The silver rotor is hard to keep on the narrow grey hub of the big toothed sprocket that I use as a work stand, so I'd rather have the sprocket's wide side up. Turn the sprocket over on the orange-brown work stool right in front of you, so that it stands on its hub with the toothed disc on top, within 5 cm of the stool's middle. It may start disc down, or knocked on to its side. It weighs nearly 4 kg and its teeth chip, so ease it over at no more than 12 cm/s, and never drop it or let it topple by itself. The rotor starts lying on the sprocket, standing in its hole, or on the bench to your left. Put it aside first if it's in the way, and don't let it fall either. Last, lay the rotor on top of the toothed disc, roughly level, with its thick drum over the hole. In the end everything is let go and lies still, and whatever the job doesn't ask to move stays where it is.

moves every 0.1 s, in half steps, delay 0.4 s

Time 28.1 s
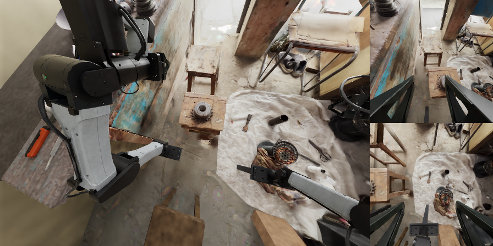C572 R628598287511588546597500478098 L473570325523562575596497473058

L537626487437492505500
L536630483437490507500
L536632479435488508500
L534628473437490511500
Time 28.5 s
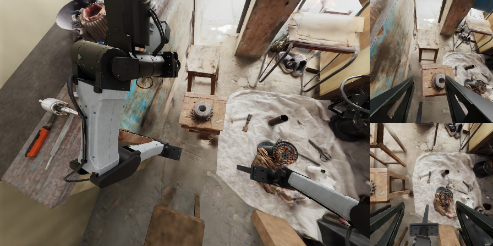C572 R628598287511588546597500478098 L484579331526571565596488475058

L533632469437488513500
L529632462436486515500
L526628456438486515500
L522634454438486519500
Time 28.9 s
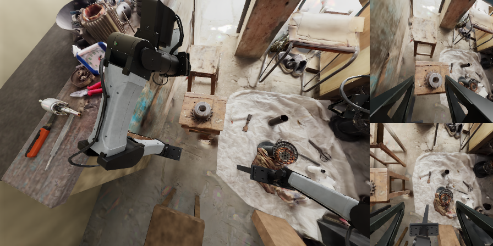C572 R628598287511588546597500478098 L493590335527579555596481481058

L520636450438486521500
L517630445440486521500
L515632441440484523500
L512634435439484527500
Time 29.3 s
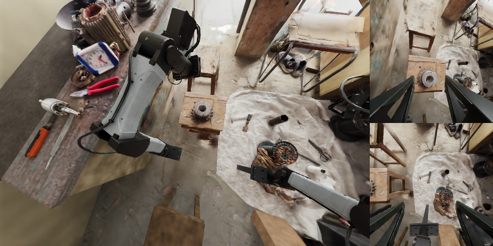C572 R628598287511588546597500478098 L502600337526585546597477489058

L508628432441484527500
L504632428441484531500
L499632424441482533500
L493626423443484533500
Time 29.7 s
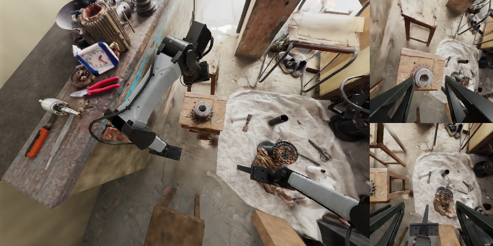C572 R628598287511588546597500478098 L510611337524590536597475497058

L487624421443484535500
L481616418447484536500
L477608418449486536500
L467592419453490536500
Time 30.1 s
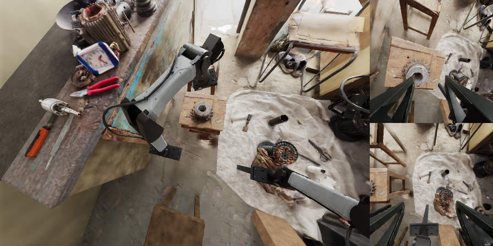C572 R628598287511588546597500478098 L518622336520594528597477505058

L461584422453490536500
L454578424455492536500
L452576424457492536500
L452570424457494534500
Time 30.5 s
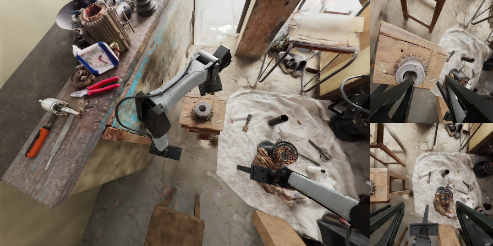C572 R628598287511588546597500478098 L524633333516597520597481514058

L450566425459496535500
L446564427459496535500
L444566425459498537500
L444566423459498537500
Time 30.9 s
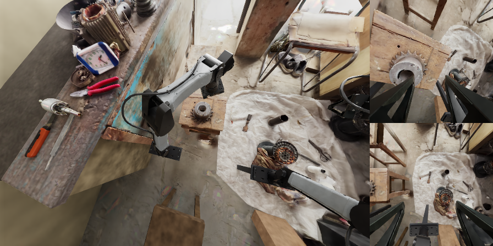C572 R628598287511588546597500478098 L526637332514598517597483518058

L444566423459498537500
L442564425459498537500
L438560426459498537500
L436556428461500537500
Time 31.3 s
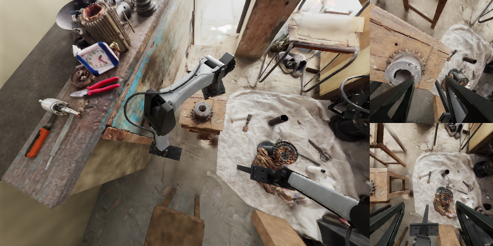C572 R628598287511588546597500478098 L527638332514598516597483520058

L436552428461500537500
L436552428461500537500
L436552428461500537500
L438544430463500533500
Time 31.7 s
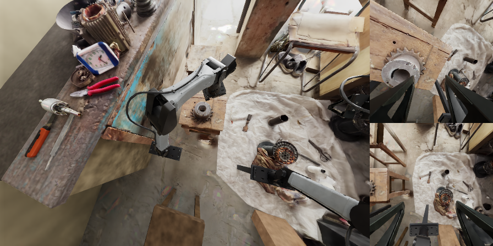C572 R628598287511588546597500478098 L528640331513598515596484521058

L439528436469500529500
L447512445476500526500
L454504454480500522500
L459502462482500519500
